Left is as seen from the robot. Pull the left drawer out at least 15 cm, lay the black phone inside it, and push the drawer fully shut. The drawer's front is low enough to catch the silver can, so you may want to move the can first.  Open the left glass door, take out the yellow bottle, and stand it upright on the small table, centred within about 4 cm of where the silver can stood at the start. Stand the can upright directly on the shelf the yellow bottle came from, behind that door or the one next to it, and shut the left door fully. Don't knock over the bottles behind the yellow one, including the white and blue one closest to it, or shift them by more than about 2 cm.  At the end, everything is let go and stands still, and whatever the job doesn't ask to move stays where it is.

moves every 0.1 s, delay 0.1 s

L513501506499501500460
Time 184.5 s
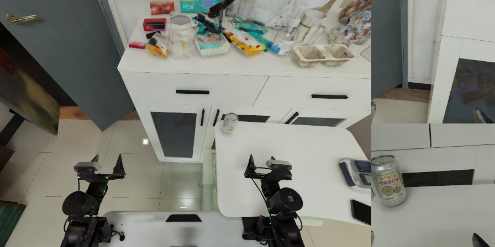C556 R577647305506514599599508493088 L423642302500507600600493500088

L527503513497502501460
L531499516498501501464
L528493517501500500482
L529490518502500499493
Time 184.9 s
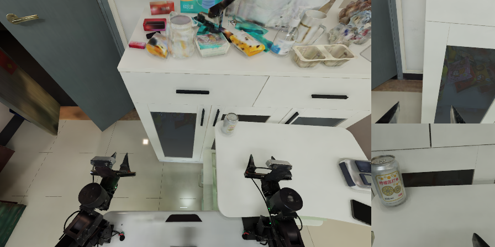C556 R577647305506514599599508493088 L433646306505515599600496495045

L519489512503500498500
L520491512502500498500
L526495515500500499500
L533496517499502499500
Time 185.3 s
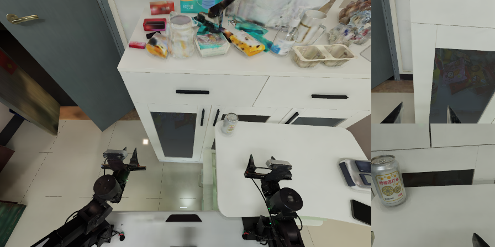C556 R577647305506514599599508493088 L442646311506517598600497495038

L521494512
L521495512500500498500
L527498515498501499500
L533498517498502499500
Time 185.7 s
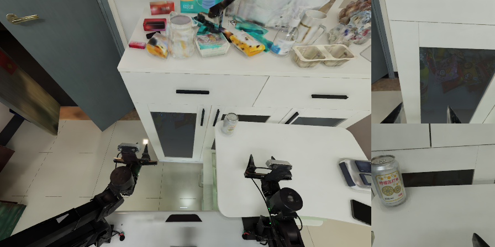C556 R577647305506514599599508493088 L452647317508520598600498492038

L521498511
L521498511499501499500
L527498515498501500500
L534500516497502500500
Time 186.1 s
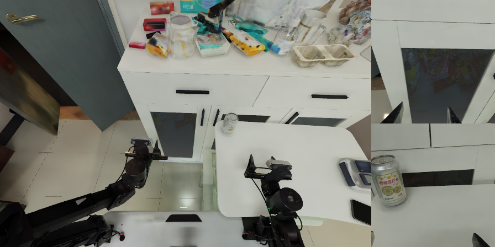C556 R577647305506514599599508493088 L462647322511523597599498489038

L522502510497501500500
L521502510497501501500
L527502514497502501500
L533503516496503501500
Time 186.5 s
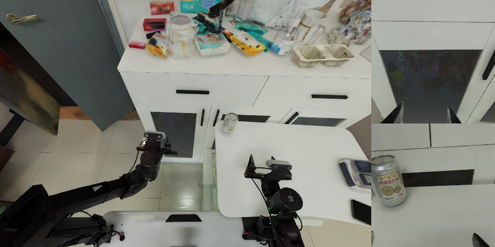C556 R577647305506514599599508493088 L475648329514527595599499486038

L522502510497502500500
L522502510497502500500
L528502514496502501500
L534503516496503501500
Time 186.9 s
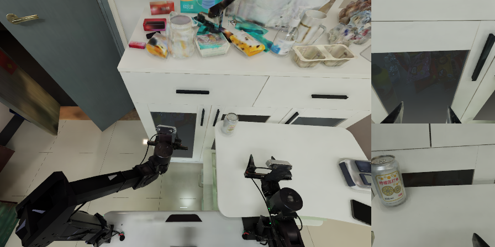C556 R577647305506514599599508493088 L485649334516532594599500483038

L523503509497502500500
L522503510497502500500
L528502514497502501500
L534503516496503501500
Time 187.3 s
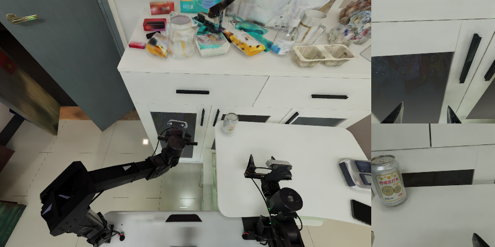C556 R577647305506514599599508493088 L494650339518535592598500481038

L521503509497502501500
L519504512497502500500
L524505518497502500500
L526505519497502500500
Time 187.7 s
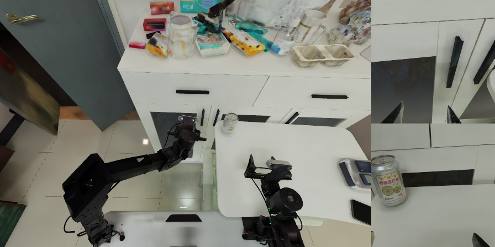C556 R577647305506514599599508493088 L505652345521539590597500478038

L523508521
L523509525498501500500
L517507520
L513507520
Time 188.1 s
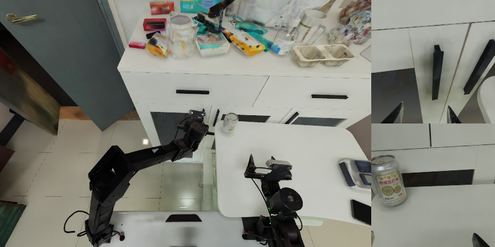C556 R577647305506514599599508493088 L515656354522542588597500476038

L512507523
L511507520
L508506517
L507503514
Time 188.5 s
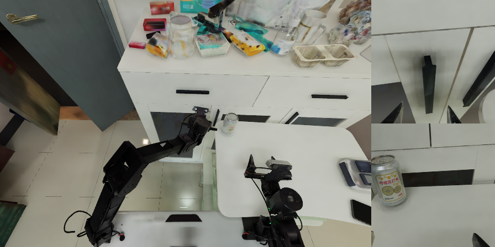C556 R577647305506514599599508493088 L519659362522542588597500476038

L506502512
L505502509
L504501508
L503500507
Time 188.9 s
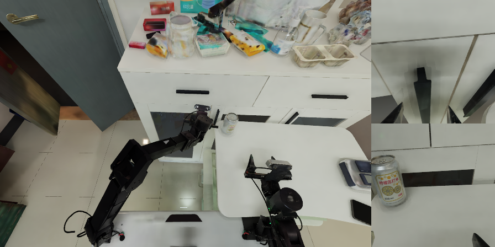C556 R577647305506514599599508493088 L521661366522542588597499476038

L503500507
L503500508
L503500507
L502499504
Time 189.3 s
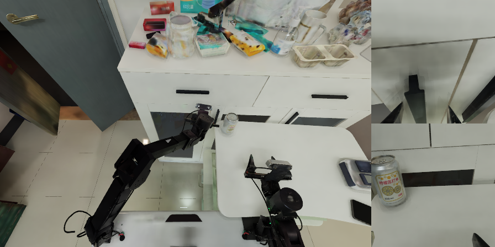C556 R577647305506514599599508493088 L522662368522542588597499476038

L501497502
L500497502
L500497501
L500497501
L500497501
L500497501
L500497501
L500497501
L500498501
L500498501
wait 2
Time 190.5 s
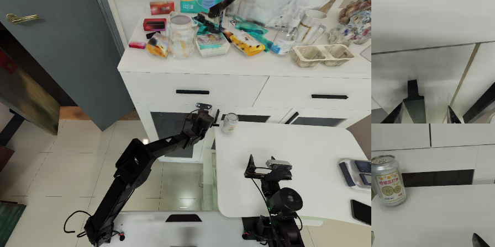C556 R577647305506514599599508493088 L523663369522542588597500476038

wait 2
L500499500500500500494
L500499500500500500494
L500499500500500500488
L500499500500500500488
L500499500500500500488
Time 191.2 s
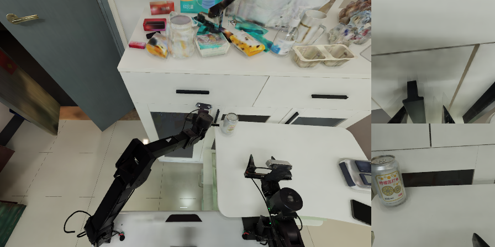C556 R577647305506514599599508493088 L523663369522543588597500476029

L500499500500500500488
L500499500500500500489
L502499499500501500491
L502499499500501500492
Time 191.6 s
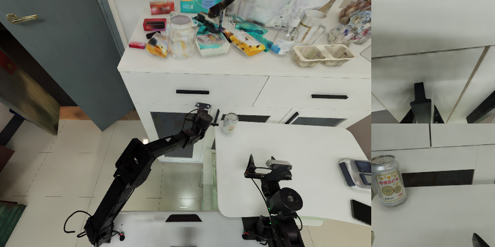C556 R577647305506514599599508493088 L521663370521543588597500477013

L502499499500501500495
L502499499500501500495
L499500485499504500504
L495502470497507501500
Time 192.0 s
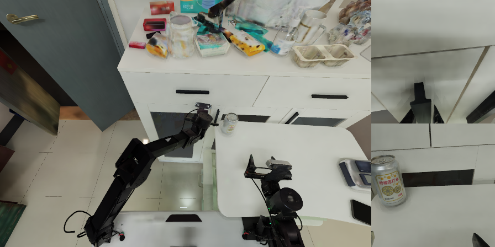C556 R577647305506514599599508493088 L521663369522543588597500476013

L492502462496508502500
L491502462496508503500
L490502463497508503500
L493502477498505502500
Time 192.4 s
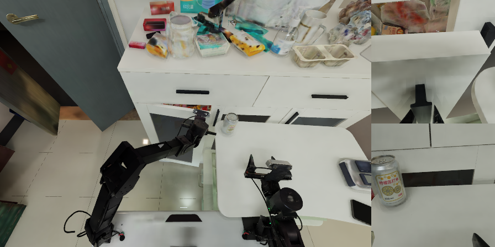C556 R577647305506514599599508493088 L519663355531548582594499466013

L491501477498505502500
L488502470497507502500
L485503464496508503500
L490502478498505502500
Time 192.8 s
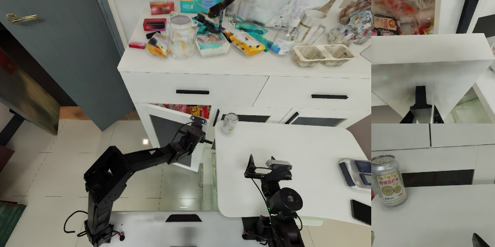C556 R577647305506514599599508493088 L516663346536551578591499459013

L488502478498505502500
L484502472498507503500
L480503466497508503500
L487502479498505502500
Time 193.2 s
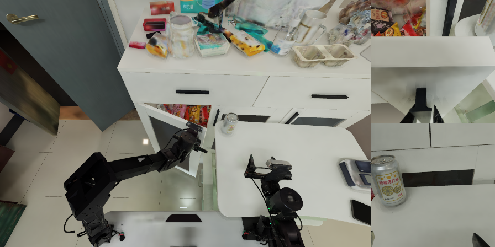C556 R577647305506514599599508493088 L511663334542555572586499450013

L486502480498505503500
L481502475497507503500
L476503469496508504500
L484502480498505502500
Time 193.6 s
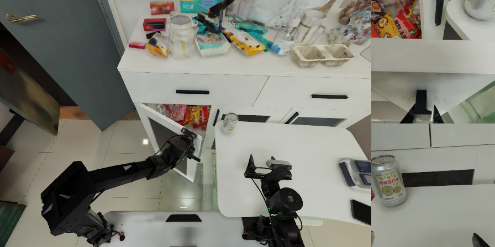C556 R577647305506514599599508493088 L505664324547559566582499443013

L483502482498505502500
L477502478498507503500
L472503473497508504500
L482502482498505502500
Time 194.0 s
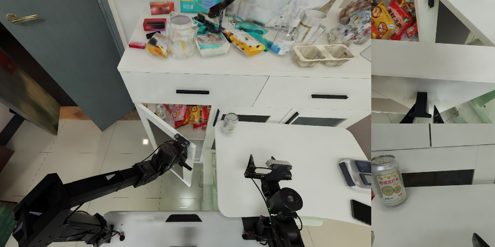C556 R577647305506514599599508493088 L499664317550562560577499437013

L481502484498505502500
L475502481498506503500
L470503476497508504500
L480503485498505503500
